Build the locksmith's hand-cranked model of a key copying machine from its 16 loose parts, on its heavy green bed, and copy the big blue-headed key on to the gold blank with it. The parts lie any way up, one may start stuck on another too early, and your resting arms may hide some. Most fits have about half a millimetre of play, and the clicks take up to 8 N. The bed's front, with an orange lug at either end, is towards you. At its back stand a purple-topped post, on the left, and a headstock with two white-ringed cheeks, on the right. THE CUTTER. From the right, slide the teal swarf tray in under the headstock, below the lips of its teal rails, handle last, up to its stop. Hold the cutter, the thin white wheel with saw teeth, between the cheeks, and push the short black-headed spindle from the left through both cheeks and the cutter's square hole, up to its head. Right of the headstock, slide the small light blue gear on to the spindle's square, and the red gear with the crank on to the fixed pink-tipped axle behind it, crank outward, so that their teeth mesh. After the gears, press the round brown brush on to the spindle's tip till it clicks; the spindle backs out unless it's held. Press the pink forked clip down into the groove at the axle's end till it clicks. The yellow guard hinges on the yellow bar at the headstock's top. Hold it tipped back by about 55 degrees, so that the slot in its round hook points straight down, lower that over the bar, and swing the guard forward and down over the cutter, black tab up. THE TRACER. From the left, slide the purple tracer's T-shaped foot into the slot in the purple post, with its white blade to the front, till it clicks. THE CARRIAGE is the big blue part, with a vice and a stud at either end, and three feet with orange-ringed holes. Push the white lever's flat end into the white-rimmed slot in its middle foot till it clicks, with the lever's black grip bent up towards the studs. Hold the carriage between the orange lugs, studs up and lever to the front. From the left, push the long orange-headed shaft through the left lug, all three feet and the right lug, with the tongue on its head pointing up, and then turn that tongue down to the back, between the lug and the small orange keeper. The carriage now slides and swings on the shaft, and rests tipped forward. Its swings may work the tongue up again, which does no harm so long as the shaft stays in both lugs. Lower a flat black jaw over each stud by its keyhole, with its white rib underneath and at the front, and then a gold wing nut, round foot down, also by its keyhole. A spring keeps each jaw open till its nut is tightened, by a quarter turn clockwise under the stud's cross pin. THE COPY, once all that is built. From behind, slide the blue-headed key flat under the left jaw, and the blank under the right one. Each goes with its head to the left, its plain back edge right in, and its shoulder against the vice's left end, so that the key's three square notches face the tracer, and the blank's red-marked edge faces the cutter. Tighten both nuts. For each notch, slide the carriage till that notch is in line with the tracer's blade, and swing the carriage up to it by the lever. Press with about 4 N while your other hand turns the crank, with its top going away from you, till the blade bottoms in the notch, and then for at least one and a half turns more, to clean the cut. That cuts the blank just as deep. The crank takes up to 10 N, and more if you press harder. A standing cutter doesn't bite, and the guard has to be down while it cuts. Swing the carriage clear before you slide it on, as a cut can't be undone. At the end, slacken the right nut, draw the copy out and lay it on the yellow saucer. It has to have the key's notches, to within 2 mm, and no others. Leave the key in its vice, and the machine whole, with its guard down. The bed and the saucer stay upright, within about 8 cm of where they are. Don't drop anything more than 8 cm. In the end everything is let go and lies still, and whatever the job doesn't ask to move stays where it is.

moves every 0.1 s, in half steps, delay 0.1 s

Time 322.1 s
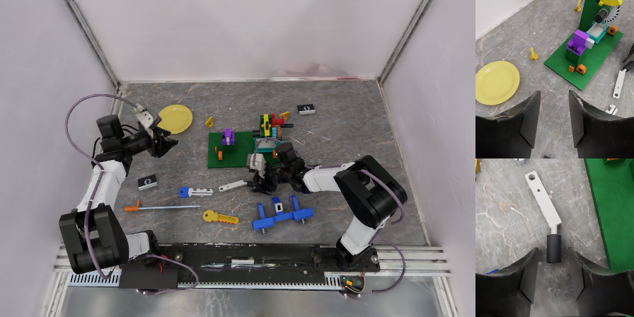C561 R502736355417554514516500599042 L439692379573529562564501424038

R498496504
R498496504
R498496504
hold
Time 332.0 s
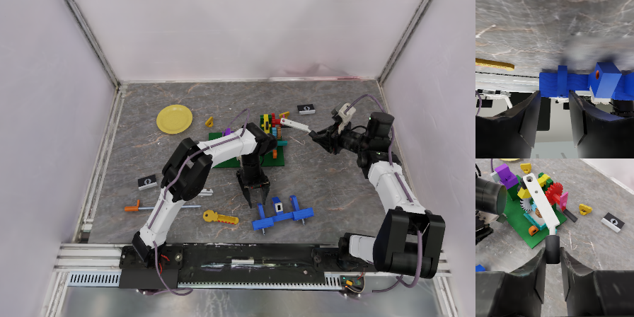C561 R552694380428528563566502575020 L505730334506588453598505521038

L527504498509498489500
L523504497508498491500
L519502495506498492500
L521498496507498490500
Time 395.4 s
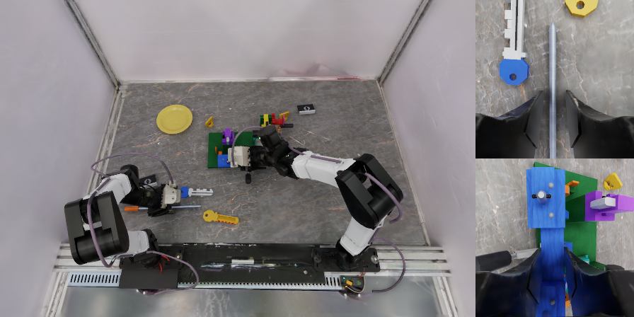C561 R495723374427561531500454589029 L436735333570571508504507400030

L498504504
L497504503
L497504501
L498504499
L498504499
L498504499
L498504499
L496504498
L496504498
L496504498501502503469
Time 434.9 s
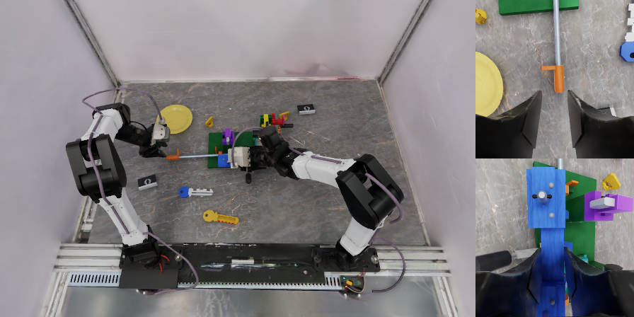C561 R495723374428561532499453588029 L426719381571570508500512401035

hold
L506516501502498501500
L512530498504496502500
L515538500506494501500
L509520510510494502500
L503508523514494504500
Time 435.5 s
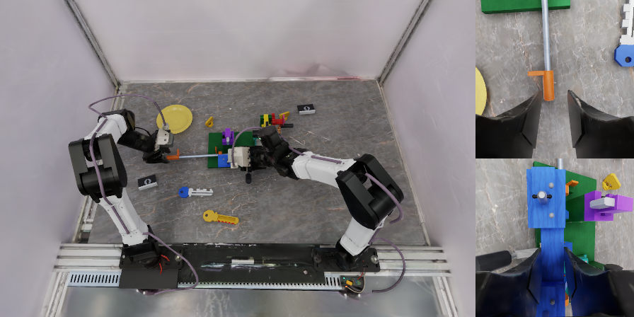C561 R495723374428561532499453588029 L429725377572570505500507400035

L500500530516496503500
L502500525514496502500
L502498520510496502500
L503500519510496502500
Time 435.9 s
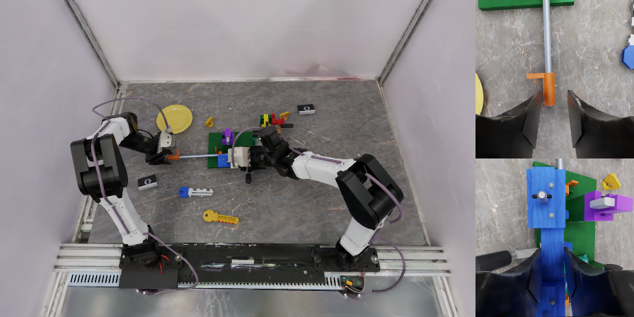C561 R495723374428561532499453588029 L430728378571570508502509400035

L503500519508498501500
L502506516508498501500
L501504518508498501500
L500502515506498501500
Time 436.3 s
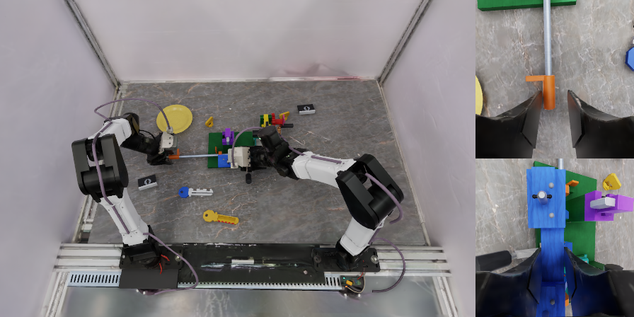C561 R495723374428561532499453588029 L430730379571570509502511401035

L500500515506498501500
L499498513
L499498513
L500498511
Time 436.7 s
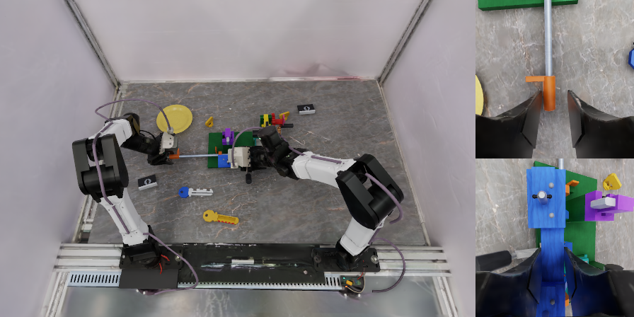C561 R495723374428561532499453588029 L430730379571570509502512401035

L499498513
L500496511
L499496506
L500496504
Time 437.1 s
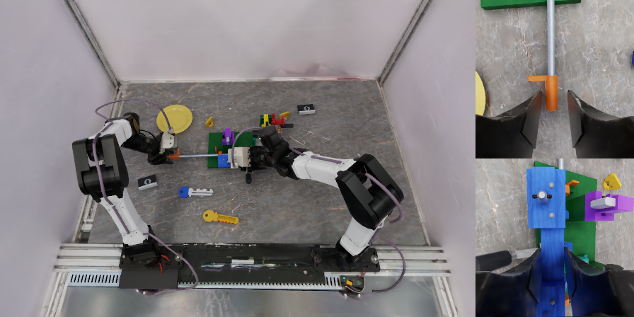C561 R495723374428561532499453588029 L430730380570570511502513401035

hold
hold
hold
hold
L500498500500500500465
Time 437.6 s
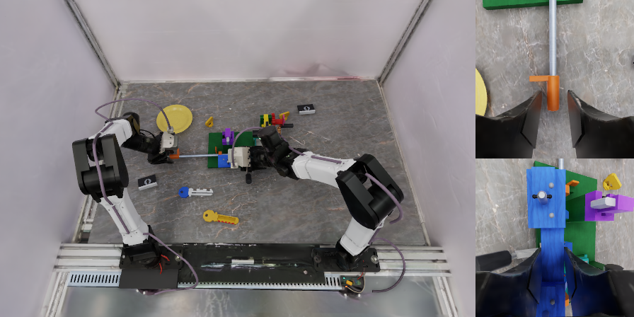C561 R495723374428561532499453588029 L430730380570570511503513401035

L500498500500500500465
L500498500500500500476
L500498500500500500484
L500498500500500500484
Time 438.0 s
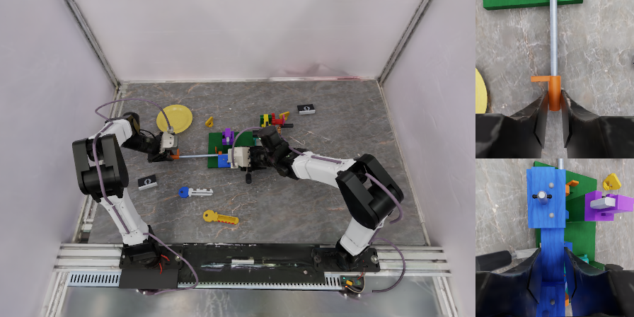C561 R495723374428561532499453588029 L430730380571570511503513401016

L500498500500500500484
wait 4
L499498502509500499506
L498498504520500500500
L501498503527500498500
L503494503531500498500
L503494503529502497500
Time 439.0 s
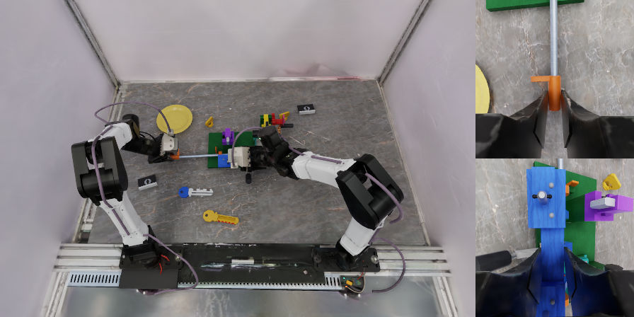C561 R495723374428561532499453588029 L430730380570569516503520402017

L505494504530502495500
L506494502530502495500
L508494501533504494500
L508492501532504496500
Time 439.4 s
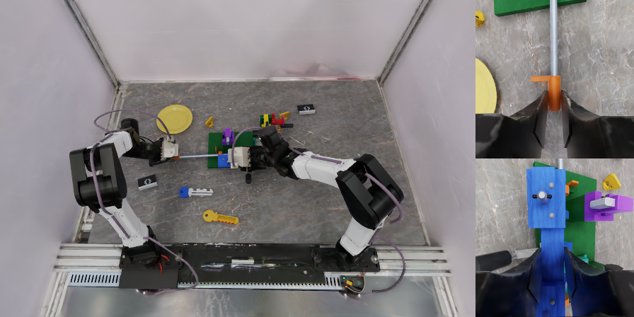C561 R495723374427561532499453588029 L431731380570567525503532405017

L508492501530504495500
L510492502530506495500
L510492502531506494500
L510492502531506494500
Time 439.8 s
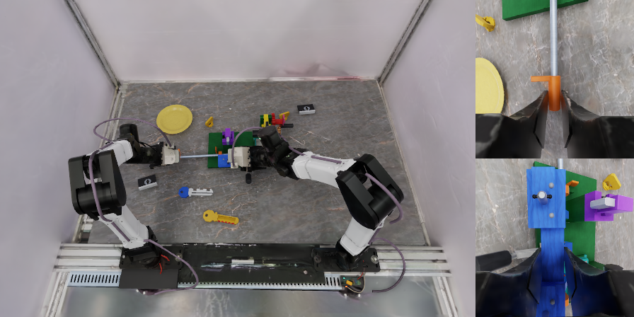C561 R495723374428561532499453588029 L432731380570563533503543410017

L511492500531506494500
L511490500528506495500
L511490500528506495500
L513490499527506494500
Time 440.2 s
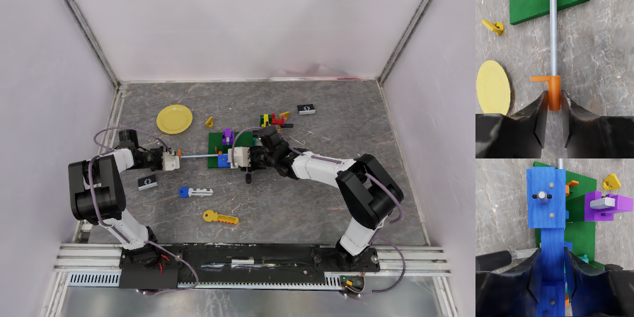C561 R495723374428561532499453588029 L432731379571559540503553415017

L516492498527506494500
L530492500519506495500
L543492501513504495500
L558492501508504497500
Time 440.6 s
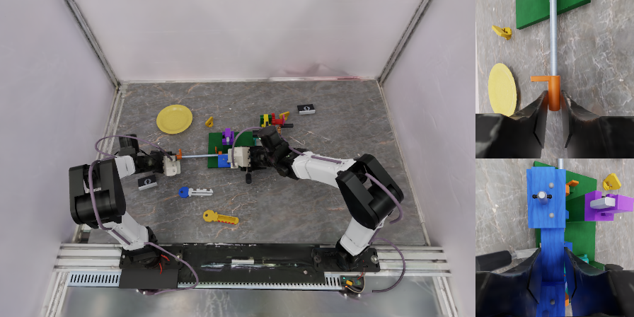C561 R495723374428561532499453588029 L434731379571554544503561421017

L565494501
L560498502
L563498501
L575496497
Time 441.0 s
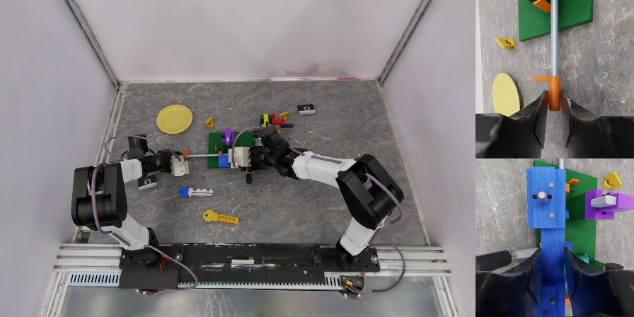C561 R496723374428562532499453588029 L440730380571554546502563422017

L573498496
L567498496
L564498497501498498500
R496498500 L562498498
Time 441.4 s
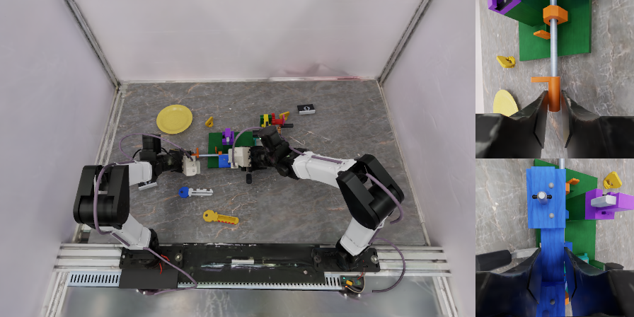C561 R496723374428562532499453588029 L450730380572554545501563423017

R496498500 L554498497
L545498497
L534498497
L532498496
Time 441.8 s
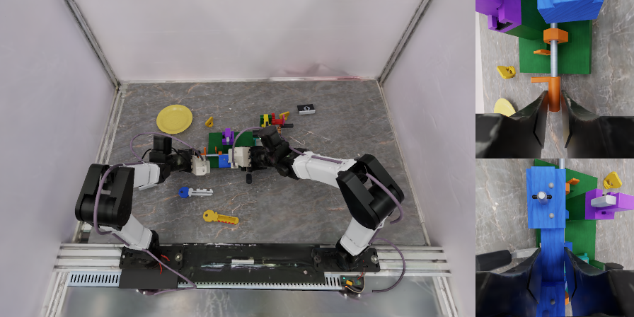C561 R496723374428562532499453588029 L456730380570555546501563422017

L532498496
L534498497502504494500
L532498496502504494500
L528498496502504494500
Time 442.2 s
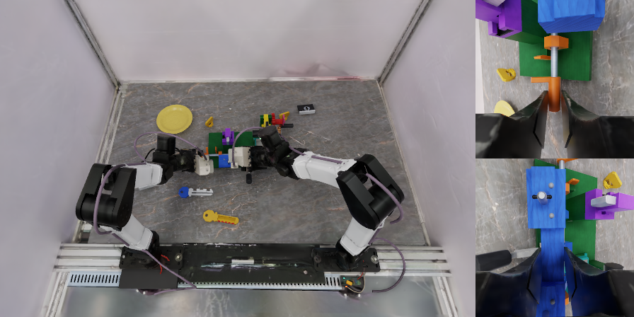C561 R496723374428562532499453588029 L458730380569555546502563422017

L523498497502506494500
L516500498502504496500
L509502499502502496500
L506502501502500496500
L506502501
L506502501
L506502501
L508502501
L508502501
L506502501
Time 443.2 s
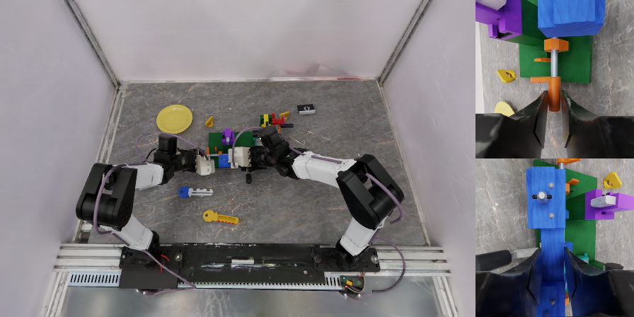C561 R496723374428562532499453588029 L459730380569555547502563422017

L506502501
L506502501
L504502500
hold
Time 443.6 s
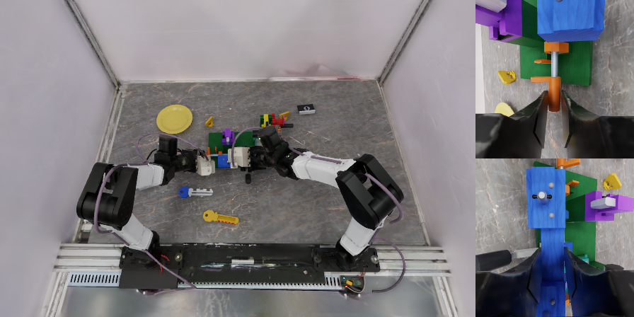C561 R495723374428561532500453588029 L460730380570554547502564423017

hold
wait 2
L508500501502502501500
L519498502504504500500
L528498501507506499500
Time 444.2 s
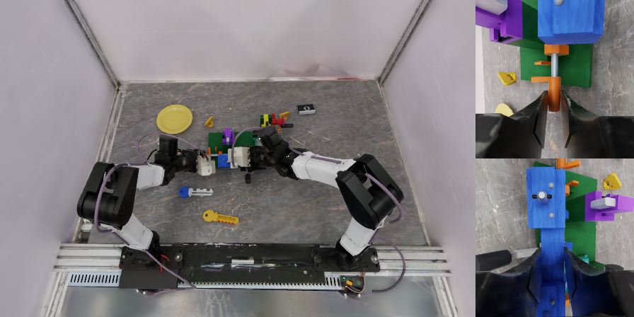C561 R495723374427561532500453589029 L461730380570553547503564423017

L530498502510506498500
R504500502 L527498503509504499500
R504500502 L525496502507504499500
L525496502
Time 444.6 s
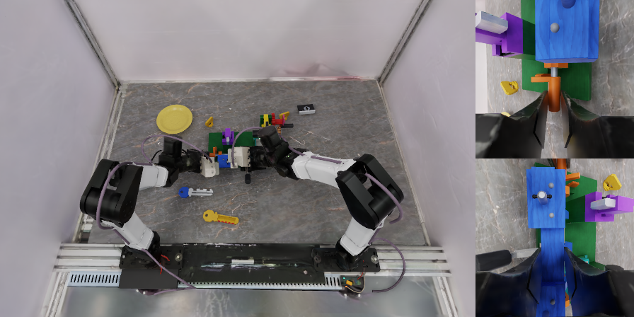C561 R495723374427561532499453588029 L465730380573551546502566425017

L528494501
L530494500504504502500
L530492500
L526492500
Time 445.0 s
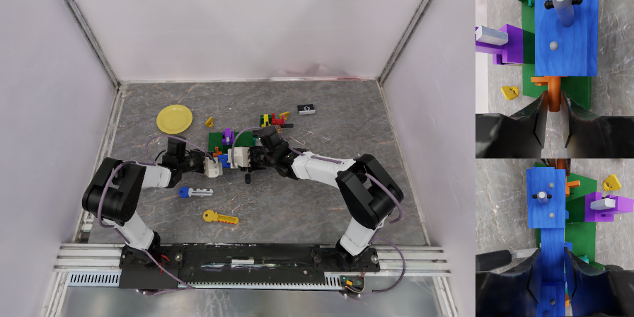C561 R495723374427561532499453588029 L468730380573550546502567425017

L526492500504504500500
L524492499504506500500
L519494502504504502500
L514498504503502503500
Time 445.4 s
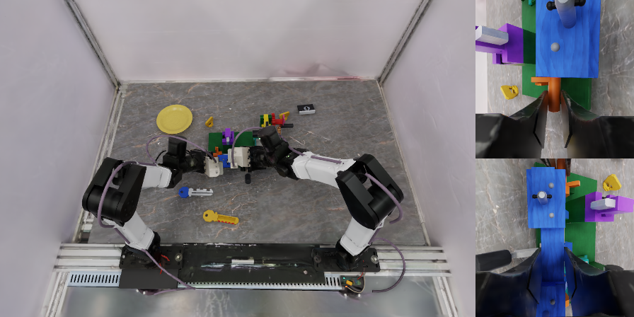C561 R495723374427561532499453588029 L468730380573550547503566425017

L509500504502500505500
L504504506502498505500
L501504507501496507500
L501504507501496507500
L501504507501496507500
L501504507501498507500
L501504507501498507500
L501504507501498507500
L501504507501498507500
L501504507501498507500
L501504507501498507500
L501504507501498507500
L501504507501498507500
L501504507501498507500
L501504507501498507500
L501504507501498507500
R503502499503500499490 L503508503491498507490
R503502499506500501490 L504512500477498508490
R503502499506500501490 L503510499467500506490
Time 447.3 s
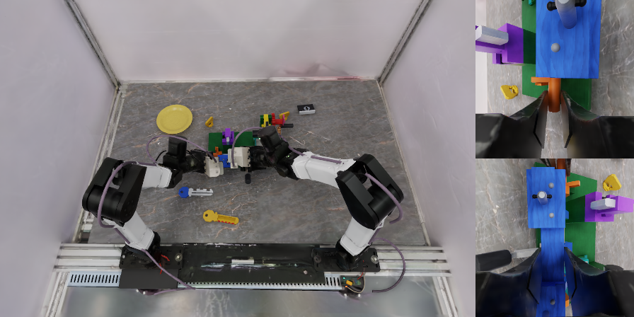C561 R495723374427561532499453588029 L468730381572551547503566425016

R502502501 L503510499460500507490
L503512497457500504490
L503512497455502503490
L503510497456502501490
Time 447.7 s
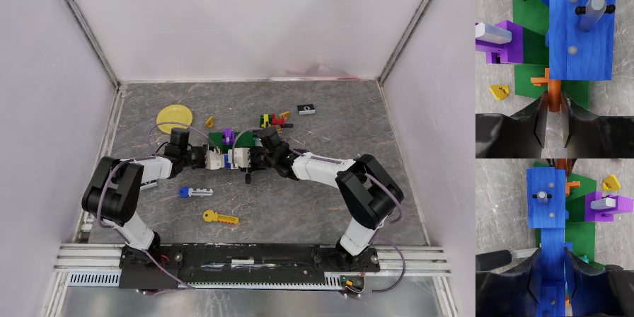C561 R495723374427560532499452588029 L468730381570560539502553415016

L502510496454502500490
L502510494456502501490
L502510494455502498490
L502510494455502498490
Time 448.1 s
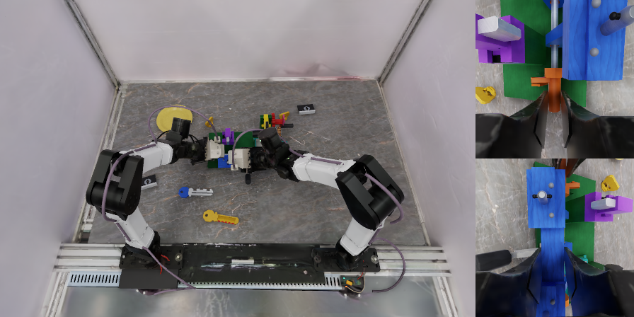C561 R495723374427560533499451587029 L468730381570566526502534406016

L502508494455504498490
L502508494455504498490
L503508493455502498490
L503508497460502498490
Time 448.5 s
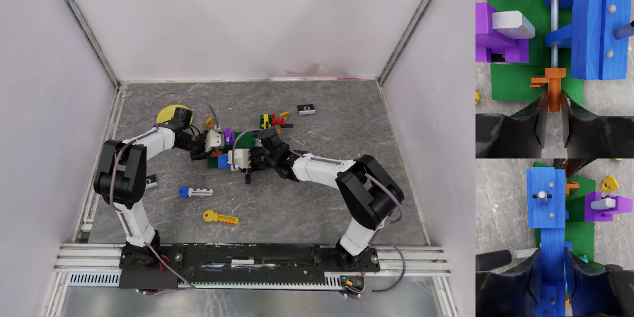C561 R495723374427560533499451587029 L468730382570570511502513401016

L504508500464502498490
L504508500475502498490
L504508500486502496490
L503508499494502498490
